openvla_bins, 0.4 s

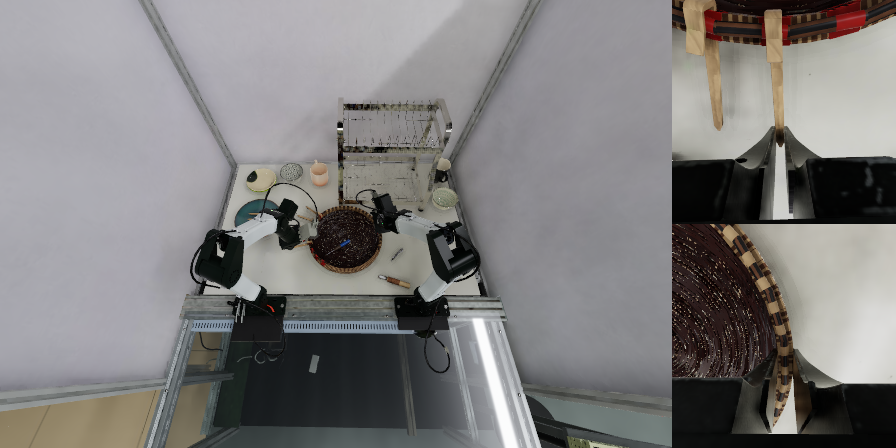R 188 19 1063, -8 -3 100, 98 -19 8, 14. L -189 97 1027, 27 44 86, 22 84 -50, 7. Camera 979, -2 -50 -87

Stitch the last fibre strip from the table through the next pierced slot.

128 128 128 128 128 128 0 131 127 128 128 127 127 79
